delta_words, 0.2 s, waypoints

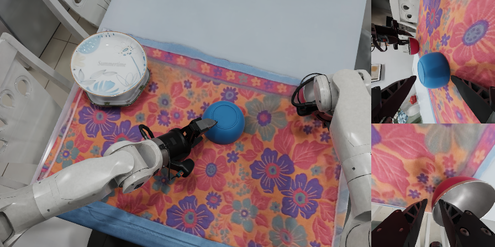R 386 885 330, 24 96 12, -9 -10 99, 28. L 51 880 288, 72 50 47, -43 86 -27, 82. Camera 942, 0 94 33, 100 0 0

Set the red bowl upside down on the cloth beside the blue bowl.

R left 1 tipaway 0 open 1 L left 10 up 8 near 8 tipaway 0 close 1
